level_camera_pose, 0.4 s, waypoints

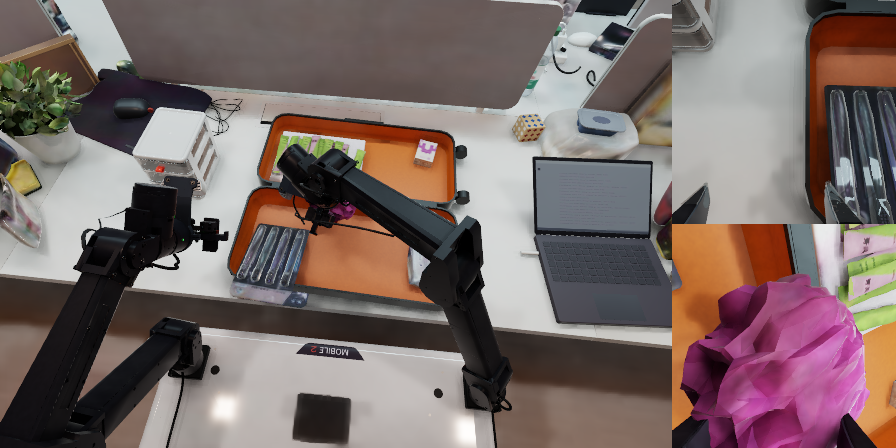R 3 701 497, 10 86 50, 36 -50 79, 60. L -263 650 385, 7 77 63, 99 0 -10, 53. Camera 842, 2 85 52, 100 -2 0
R501675374510586550536450579060 L434663346507577563599500490053

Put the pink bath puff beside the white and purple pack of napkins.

R530668390528582550564445553020 L434663346507577563599500490055
